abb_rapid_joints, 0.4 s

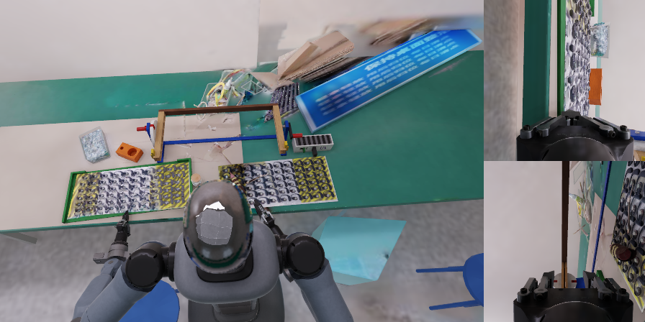R joints -129 68 29 131 93 -9 -28, 253 -115 178, 88 47 -3, -3 0 -100, 43. L joints 123 -45 -44 -102 -140 -2 28, 307 488 17, 95 7 -31, 31 2 95, 0. Camera -116 -39 1245, 47 -3 -88, -6 -100 0
T_ROB_R: MoveAbsJ [-128.6,67.7,29.3,131.1,93.4,-9.1,-27.8], vmax, fine, tool0;
T_ROB_R: g_MoveTo 43.0;
T_ROB_L: MoveAbsJ [122.7,-44.6,-43.8,-101.7,-140.5,-1.6,28.1], vmax, fine, tool0;
T_ROB_L: g_MoveTo 0.0;

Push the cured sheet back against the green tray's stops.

T_ROB_R: g_MoveTo 43.7;
T_ROB_L: MoveAbsJ [121.8,-44.2,-43.5,-101.6,-140.7,-1.9,27.3], vmax, fine, tool0;
